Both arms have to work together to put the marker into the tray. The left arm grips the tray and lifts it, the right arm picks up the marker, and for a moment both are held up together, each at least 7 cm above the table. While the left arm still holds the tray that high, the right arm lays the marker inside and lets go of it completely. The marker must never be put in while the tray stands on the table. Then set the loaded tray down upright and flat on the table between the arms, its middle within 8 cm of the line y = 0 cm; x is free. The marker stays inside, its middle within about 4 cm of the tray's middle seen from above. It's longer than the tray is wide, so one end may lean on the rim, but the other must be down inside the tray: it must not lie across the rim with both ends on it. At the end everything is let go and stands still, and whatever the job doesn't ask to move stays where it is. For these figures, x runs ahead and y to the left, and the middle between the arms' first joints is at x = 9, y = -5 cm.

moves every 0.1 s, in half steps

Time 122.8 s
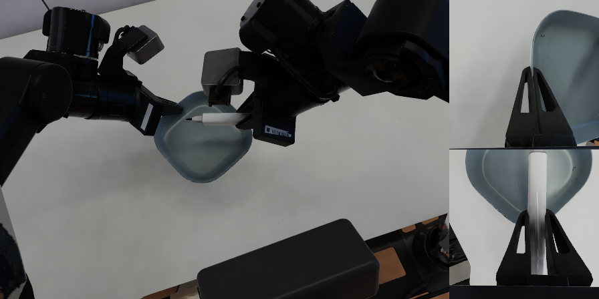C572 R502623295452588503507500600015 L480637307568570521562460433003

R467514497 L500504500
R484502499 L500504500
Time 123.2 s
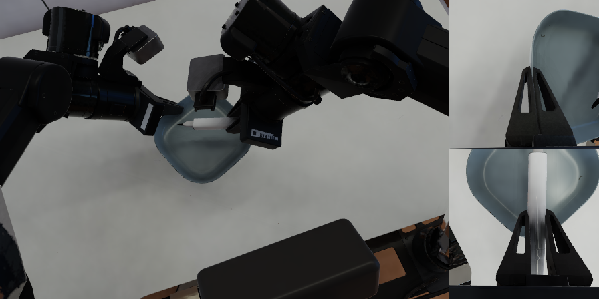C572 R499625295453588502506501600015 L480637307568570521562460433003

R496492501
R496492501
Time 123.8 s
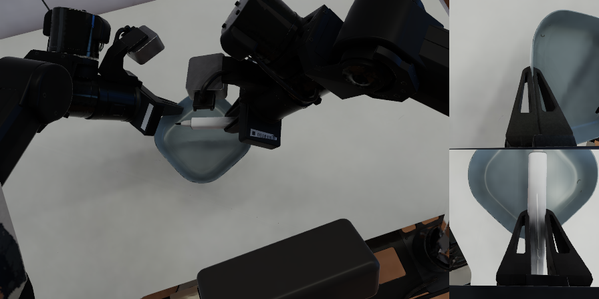C572 R498624295452588502506500600015 L480638307568570521562460433003

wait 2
R496510501
R489522501
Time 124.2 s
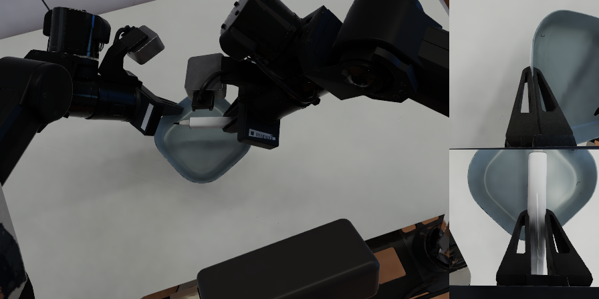C572 R498625295451587503506500600015 L480638307568570521562460433003

R487538500499500502490
R485548499
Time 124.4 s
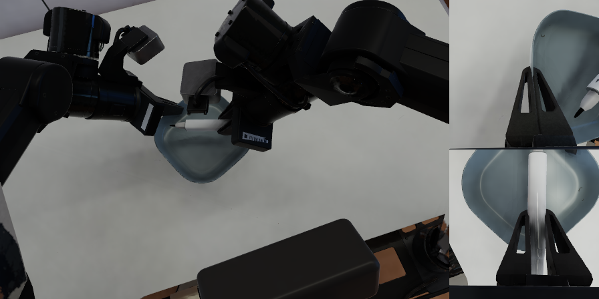C572 R496629295451587503506500600015 L480638307568570521562460433003

R495542496
R497534495
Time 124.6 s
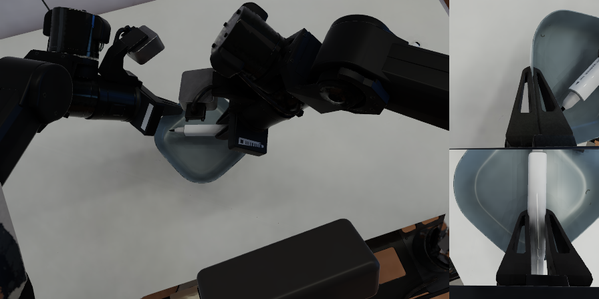C572 R495633295451587503506500600015 L480638307568570521562460433003

R499524497
R501516498
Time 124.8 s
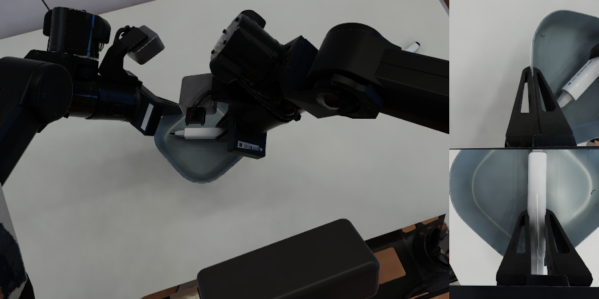C572 R495635295451587503506500600015 L480638307568570521562460433003

R501508498
hold
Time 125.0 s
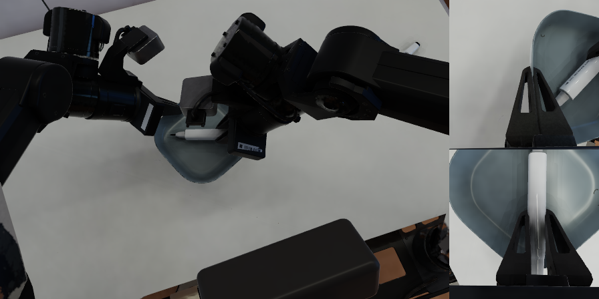C572 R495636295451587503506500600015 L480638307568570521562460433003

R500500500501500503520
R500500500502500501520
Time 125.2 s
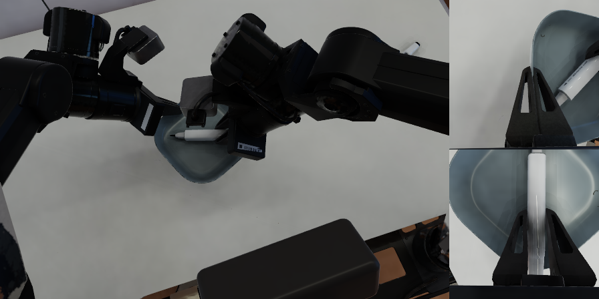C572 R495636295450587503506500600025 L480638307568570521562460433003

R502498501500500500515
hold
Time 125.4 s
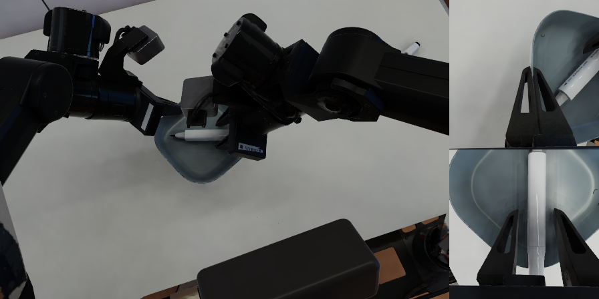C572 R495636295451587503506500600033 L480638307568570521562460433003

hold
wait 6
R507486498
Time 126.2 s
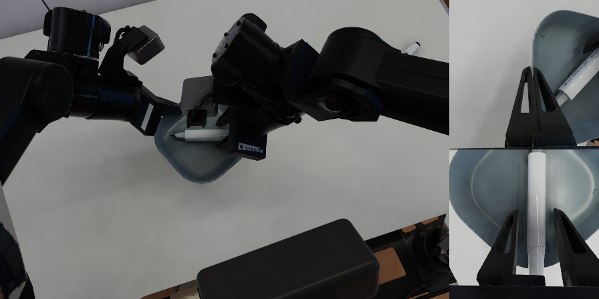C572 R495636295451587503506500600033 L480638307568570521562460433003

R515472499
R543454498 L500514500
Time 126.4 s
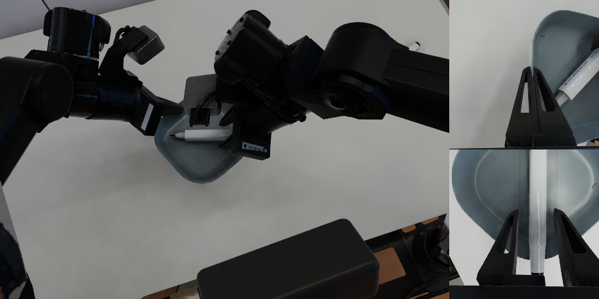C572 R497634294452588502506500600033 L480638307568570521562460433003

R566442497 L500530500
R596440498 L501556498498500499498
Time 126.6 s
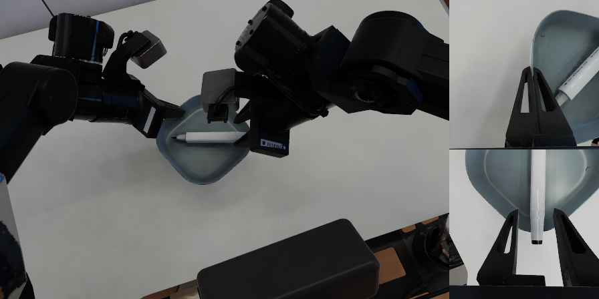C572 R504629294452588502505501600033 L480642307568570521562460433003

R614444498 L501572498499500497498
R613456498503504505500 L499578497
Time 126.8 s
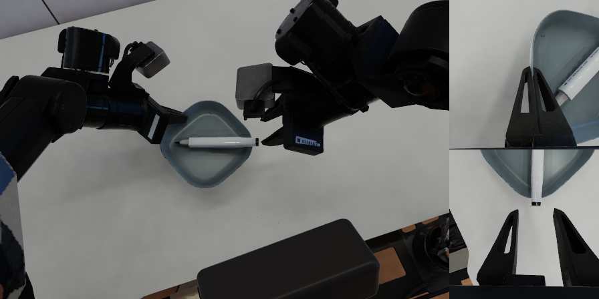C572 R514626293452588501504501600033 L481648307569569521561459432003

R599462500504504506500 L497578497497500497498
R572474499503504505500 L497568495
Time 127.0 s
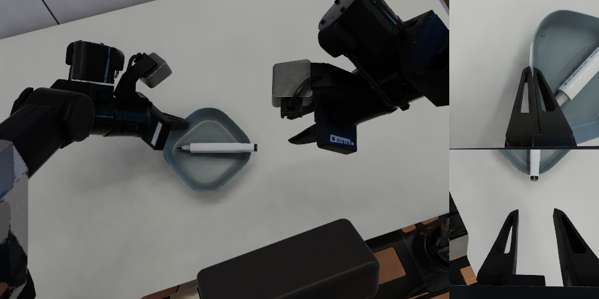C572 R522624293451587502504500600033 L481656307570569520561458432003

R553482499501504503500 L497558497
R529488501 L498538499
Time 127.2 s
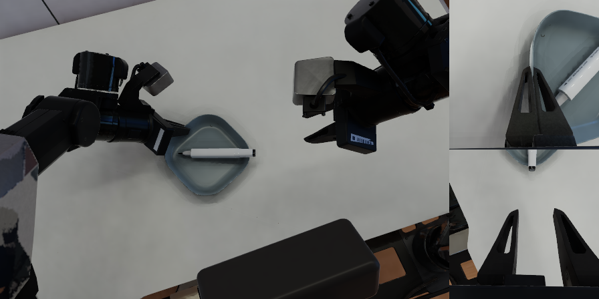C572 R526622293451587503505500600033 L481661306570569519561458433003

R513494500 L500524500
L500512500
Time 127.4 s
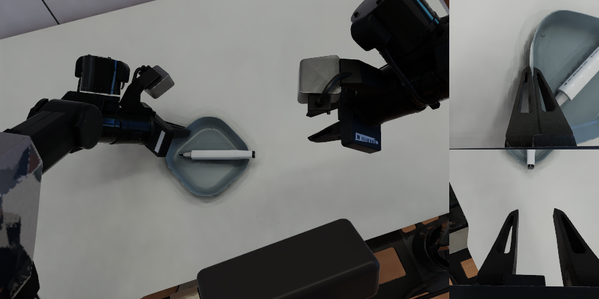C572 R527622293451587503505500600033 L481663306570569520561458433003

L498504499
L498500499500500500520
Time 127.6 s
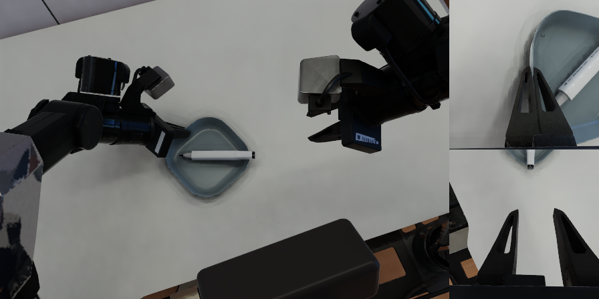C572 R527622293451587503505500600033 L481663306570569520561458433005

L499500502500500500520
L499502502500500500514
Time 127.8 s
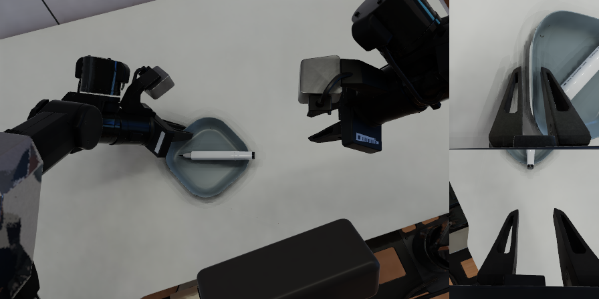C572 R527622293451587503505500600033 L481663306570569520561458433021

hold
hold
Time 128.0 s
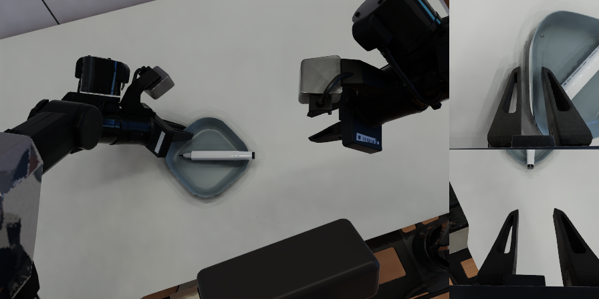C572 R527622293451587503506500600033 L481663306570569519561458433021

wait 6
L495484503
L489470509
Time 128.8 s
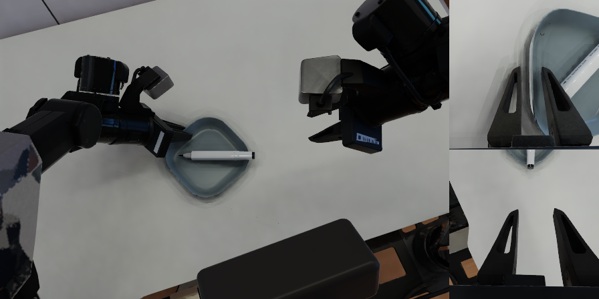C572 R527622293451587503506500600033 L480662306570569519561457433021

L473442512
L462422513
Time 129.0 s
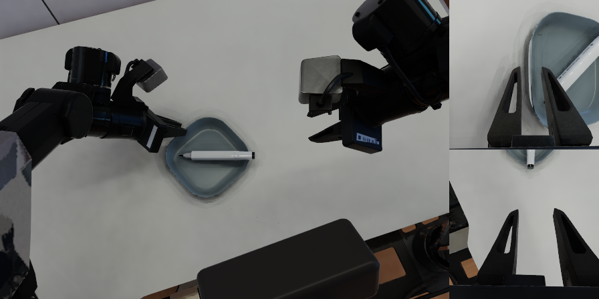C572 R527622293451587503506500600033 L477657307570570517560456433021

L453420509
L451426502
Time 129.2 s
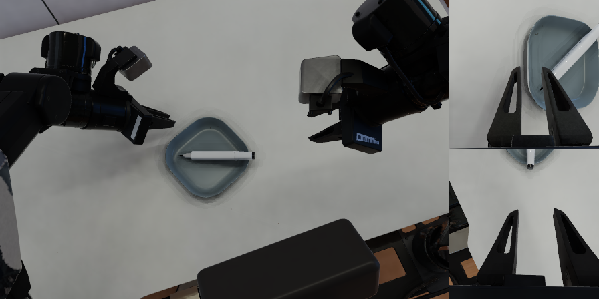C572 R527622293451587503506500600033 L472650307570569518560457433021

L461448497
L473462499
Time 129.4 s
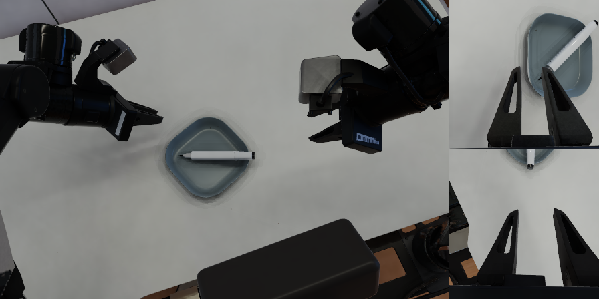C572 R527622293451587503506500600033 L469646307570569519560457433021

L488480498
L496490501
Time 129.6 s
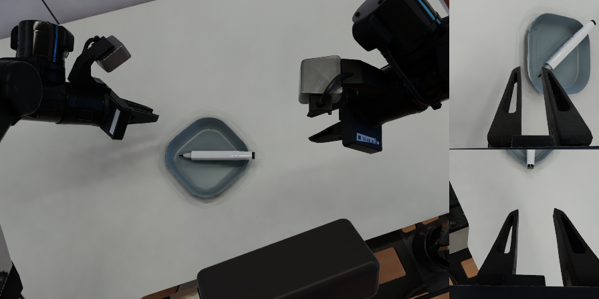C572 R527622293451587503506500600033 L468644307570569519561457433021

L501496498
L500496500
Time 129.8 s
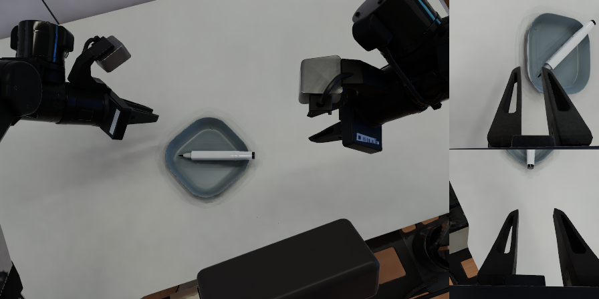C572 R527622293451587503506500600033 L468644307570569519561457433021

L500496500
L500496500
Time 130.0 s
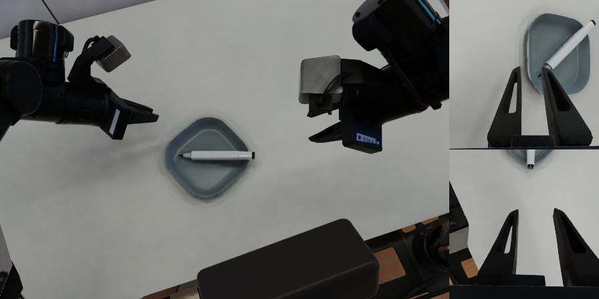C572 R527622293451587503506500600033 L468644307570569519561457433021

hold
hold
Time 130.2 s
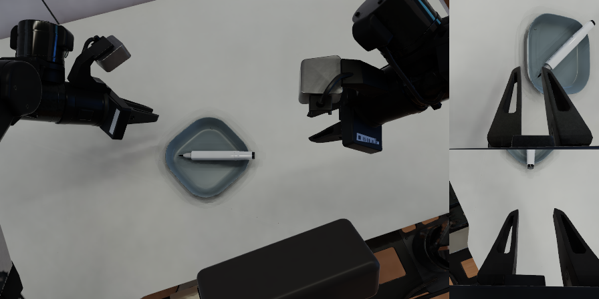C572 R527622293451587503506500600033 L468644307570569519561457433021

hold
hold
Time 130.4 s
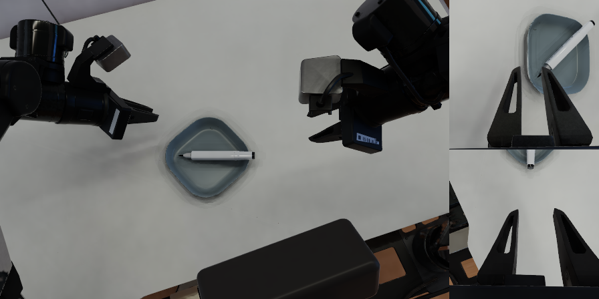C572 R527622293451587503506500600033 L468644307570569519561457433021

hold
hold
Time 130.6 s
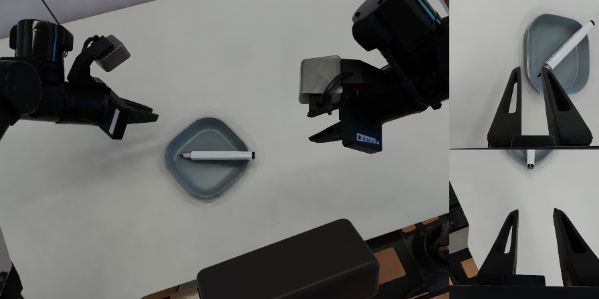C572 R527622293451587503506500600033 L468644307570569519561457433021

hold
hold
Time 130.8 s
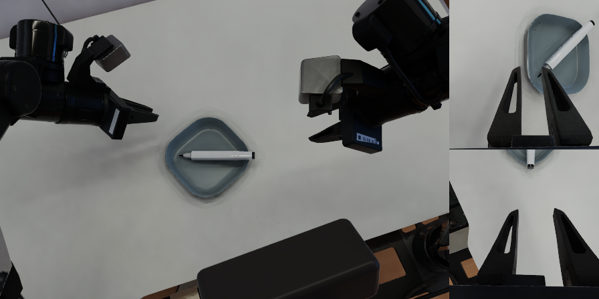C572 R527622293451587503506500600033 L468644307570569519561457433021

done
